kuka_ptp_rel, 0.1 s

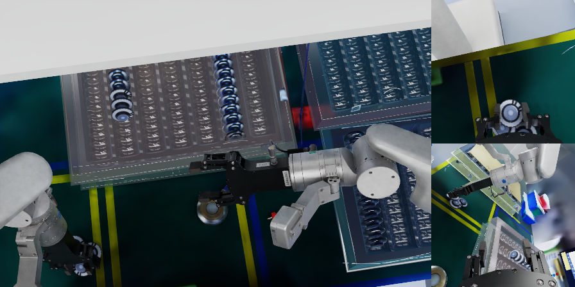R joints 32 54 -68 -110 -1 -24 20, 295 50 193, 5 97 -24, 67 15 72, 53. L joints -84 61 128 -100 33 -58 -41, 194 296 28, -43 -8 -90, 11 98 -14, 32. Camera 170 49 1021, 22 -3 -98, -12 -99 0

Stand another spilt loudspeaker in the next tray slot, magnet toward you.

L: GRIP(22.6)
